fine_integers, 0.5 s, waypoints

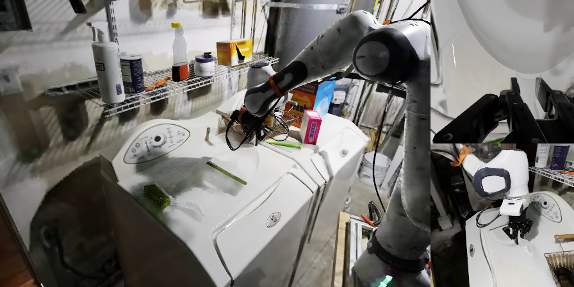R 514 -317 118, -1 -15 -99, 98 -19 2, 22. Camera 255 665 673, 36 -79 -50, -90 -43 4
51443,-31676,11794,23381,19172,-1525,2207

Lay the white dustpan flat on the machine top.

58724,-27142,11183,23716,18942,-2021,0
